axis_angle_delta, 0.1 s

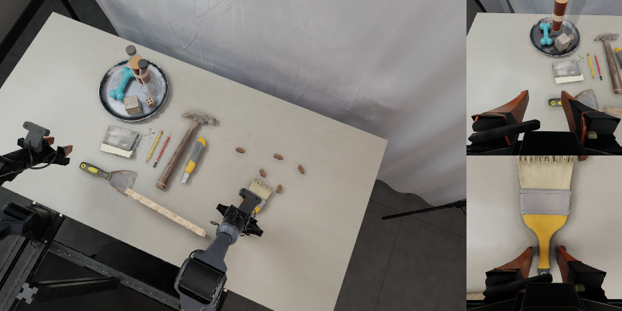R 267 -310 19, 13 -3 -99, -17 -99 1, 44. L 240 295 163, 60 -1 -80, 0 -100 0, 60. Camera 117 -346 1242, 27 12 -96, 40 -92 0

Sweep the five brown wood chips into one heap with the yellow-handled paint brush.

right position: 0.1 0.2 -0.4; rotation: 0.68 0.00 -0.73 0.5; gripper: 0.0
left position: 0.0 0.0 0.0; gripper: 6.0
